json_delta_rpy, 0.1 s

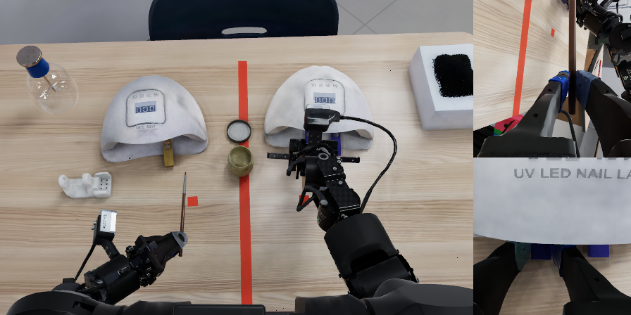R 396 -137 21, 61 -5 -79, -9 -100 0, 17. L 185 97 142, 57 -72 -40, 12 -41 90, 6. Camera -3 -4 867, 41 2 -91, -2 -100 -3

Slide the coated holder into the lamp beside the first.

{"right": {"position": {"x": -0.6, "y": 0.1, "z": 0.3}, "grip": 0.34}, "left": {"grip": 0.00}}
